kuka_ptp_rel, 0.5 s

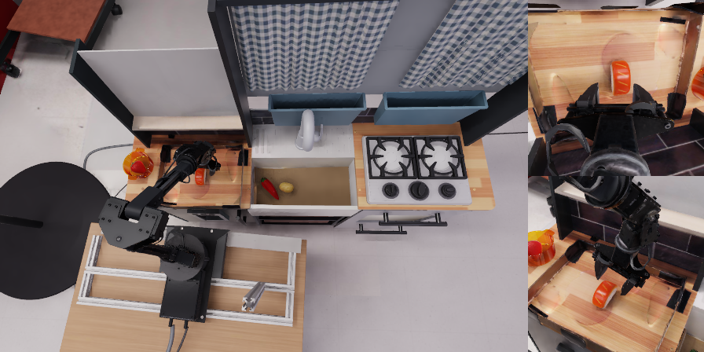R joints -10 3 38 20 53 -25, 244 -1 67, -4 24 -97, -4 97 24, 46. Camera 17 -250 850, 27 8 -96, 10 -99 -6

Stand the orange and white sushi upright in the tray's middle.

PTP_REL {A1 5.81, A2 -4.52, A3 -0.75, A4 -11.95, A5 2.43, A6 13.52}
GRIP(53.2)
